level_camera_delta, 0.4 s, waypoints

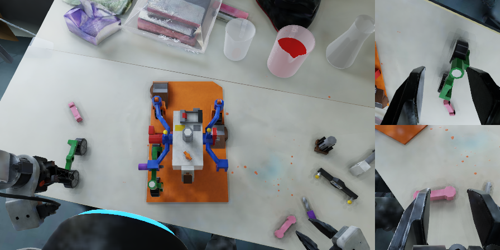R 253 628 19, -54 52 66, 80 8 60, 35. L -261 574 111, 20 97 9, -97 21 -12, 39. Camera 682, 0 93 37, 100 0 0

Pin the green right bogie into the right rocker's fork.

R549525487506536497501 L488497510523524525501
